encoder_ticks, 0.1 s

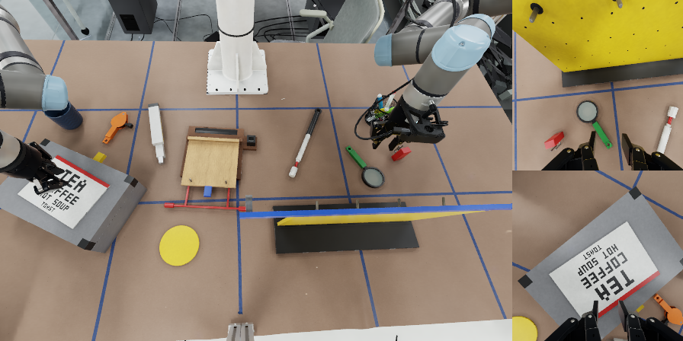R joints 65 -67 96 -104 130 93, 575 -480 190, -10 -4 -99, -90 -43 11, 36. L joints -57 -104 -113 -87 -121 -38, 517 423 217, 11 3 -99, -14 -99 -4, 45. Camera 849 3 804, -41 7 -91, 6 100 5
2793,1282,3142,866,3522,3101,36,1398,861,763,1057,675,1613,45

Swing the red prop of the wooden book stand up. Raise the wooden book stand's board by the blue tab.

2740,1437,2990,829,3578,3329,36,1482,731,830,1082,718,1529,45
